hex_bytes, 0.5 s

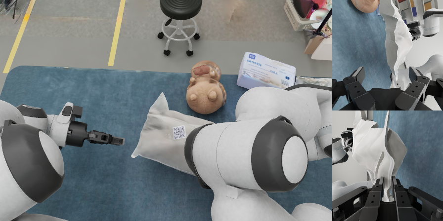R 240 841 261, -93 38 -3, 38 93 5, 13. L -144 823 297, 94 32 -7, 29 -91 -30, 80. Camera 1009, 0 90 44, 100 0 0

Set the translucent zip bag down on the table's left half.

9017B48157F87817AAFFF7F17E58177B78657970F1
